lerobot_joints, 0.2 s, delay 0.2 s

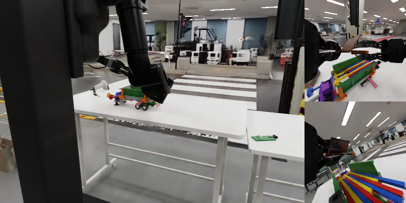R joints 3 -14 7 -88 -128 41 -9, 472 -44 201, 69 73 -2, -34 29 -90, 19. L joints -37 47 -65 -106 -37 11 -16, 523 25 200, 64 -63 -44, -35 28 -90, 5. Camera -728 -628 412, 89 37 -27, 39 -92 0
{"right_j1.pos": 3.3, "right_j2.pos": -13.6, "right_j3.pos": 6.8, "right_j4.pos": -88.2, "right_j5.pos": -128.2, "right_j6.pos": 40.9, "right_j7.pos": -9.5, "right_grip.pos": 19, "left_j1.pos": -36.5, "left_j2.pos": 47.3, "left_j3.pos": -65.4, "left_j4.pos": -106.3, "left_j5.pos": -37.1, "left_j6.pos": 10.6, "left_j7.pos": -16.1, "left_grip.pos": 4}

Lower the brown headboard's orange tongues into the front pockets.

{"right_j1.pos": 7.8, "right_j2.pos": -19.9, "right_j3.pos": 7.2, "right_j4.pos": -92.0, "right_j5.pos": -131.9, "right_j6.pos": 40.1, "right_j7.pos": -7.0, "right_grip.pos": 20, "left_j1.pos": -36.5, "left_j2.pos": 47.3, "left_j3.pos": -65.4, "left_j4.pos": -106.3, "left_j5.pos": -37.1, "left_j6.pos": 10.6, "left_j7.pos": -16.1, "left_grip.pos": 0}
